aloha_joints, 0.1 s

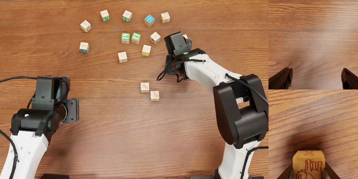R joints 18 117 73 -28 12 27, 429 -146 24, 37 -9 -92, -18 -98 2, 30. L joints -6 63 45 -49 -3 -6, 249 233 140, 40 0 -92, 1 -100 0, 55. Camera 29 28 909, 33 -1 -94, -2 -100 0
[-0.098, 1.098, 0.790, -0.858, -0.056, -0.100, 0.57, 0.316, 2.039, 1.278, -0.490, 0.206, 0.479, 0.31]

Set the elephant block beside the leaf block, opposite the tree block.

[-0.098, 1.098, 0.790, -0.858, -0.056, -0.100, 0.58, 0.319, 1.926, 1.370, -0.613, 0.202, 0.474, 0.18]
